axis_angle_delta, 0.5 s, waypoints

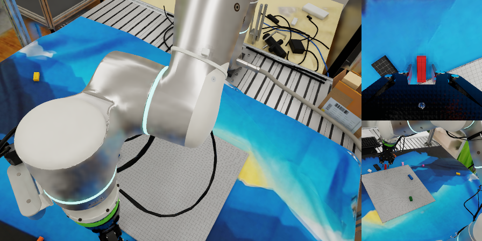R 750 35 17, 1 0 -100, -46 -89 -1, 34. Camera 845 200 689, -57 -22 -79, -48 87 10

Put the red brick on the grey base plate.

position: 0.0 0.1 0.2; rotation: -0.01 0.00 1.00 0.3; gripper: 0.4
